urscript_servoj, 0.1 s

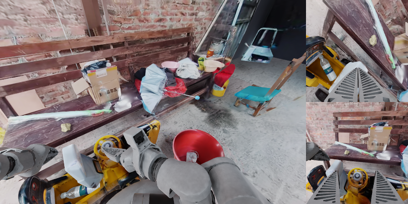R joints -47 -29 -52 -156 49 -61 -43, 342 176 645, 62 67 -41, 73 -68 0, 103. L joints 111 34 -46 -143 -127 1 57, 346 485 536, 62 18 -77, 78 -24 57, 0. Base. Camera 42 28 1059, 80 2 -59, 2 -100 0
servoj([-0.8134, -0.5095, -0.9010, -2.7194, 0.8576, -1.0577, -0.7578]) # right
rq_move(36) # right
servoj([1.9309, 0.5848, -0.7943, -2.4926, -2.2237, 0.0261, 0.9975]) # left
rq_move(255) # left
set_base([0.000, 0.000, 0.0000])

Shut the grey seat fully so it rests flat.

rq_move(33) # right
servoj([1.9567, 0.6457, -0.7701, -2.5130, -2.2286, -0.0530, 0.9967]) # left
set_base([0.000, 0.000, -0.0003])
